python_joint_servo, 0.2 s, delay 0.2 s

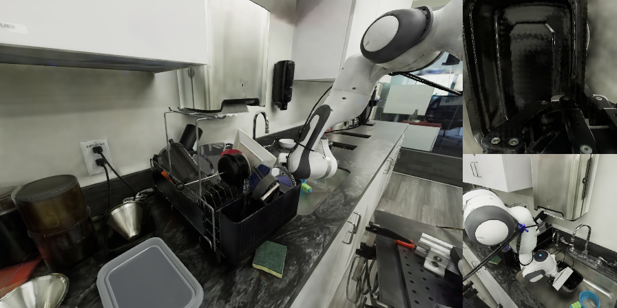R joints -38 54 10 -120 7 198 -112, 551 -293 -75, 40 -15 -90, -85 31 -43, 14. Camera 305 480 402, 54 -77 -34, -82 -58 -1
arm.servo_j([-0.655, 0.935, 0.168, -2.092, 0.125, 3.449, -1.961])
arm.gripper.move(0.014)

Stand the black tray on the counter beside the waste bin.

arm.servo_j([-0.675, 0.891, 0.184, -2.149, 0.120, 3.446, -1.960])
arm.gripper.move(0.013)
